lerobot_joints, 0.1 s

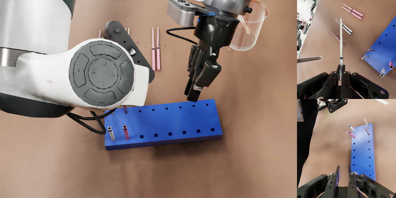R joints -3 42 49 -102 6 117 -57, 363 -50 153, -56 28 -78, 83 17 -53, 23. L joints -102 9 45 -135 45 134 -43, 376 172 167, 52 30 -80, -57 -58 -58, 6. Camera 6 0 706, 52 6 -85, 5 -100 -5
{"right_j1.pos": -2.6, "right_j2.pos": 41.7, "right_j3.pos": 49.0, "right_j4.pos": -102.2, "right_j5.pos": 6.2, "right_j6.pos": 117.1, "right_j7.pos": -57.0, "right_grip.pos": 26, "left_j1.pos": -101.9, "left_j2.pos": 9.3, "left_j3.pos": 45.1, "left_j4.pos": -135.0, "left_j5.pos": 45.3, "left_j6.pos": 134.0, "left_j7.pos": -43.3, "left_grip.pos": 7}

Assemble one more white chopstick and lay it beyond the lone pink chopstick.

{"right_j1.pos": -3.7, "right_j2.pos": 41.4, "right_j3.pos": 49.9, "right_j4.pos": -104.2, "right_j5.pos": 7.1, "right_j6.pos": 120.6, "right_j7.pos": -59.0, "right_grip.pos": 25, "left_j1.pos": -100.1, "left_j2.pos": 8.5, "left_j3.pos": 46.2, "left_j4.pos": -135.7, "left_j5.pos": 43.2, "left_j6.pos": 135.5, "left_j7.pos": -41.9, "left_grip.pos": 0}
